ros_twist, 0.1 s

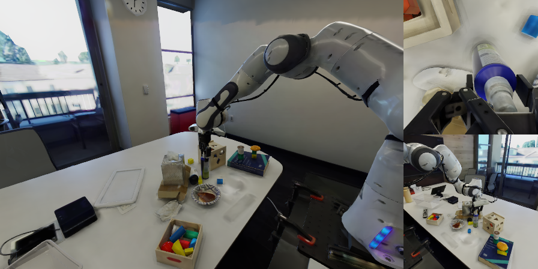R 690 -128 137, 0 0 -100, -86 51 1, 53. Camera 159 533 617, 60 -72 -36, -77 -63 -2

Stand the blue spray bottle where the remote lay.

twist: {linear: {x: 0.000, y: 0.000, z: 0.000}, angular: {x: 0.00, y: 0.00, z: 0.00}}
gripper: {position: 0.013}
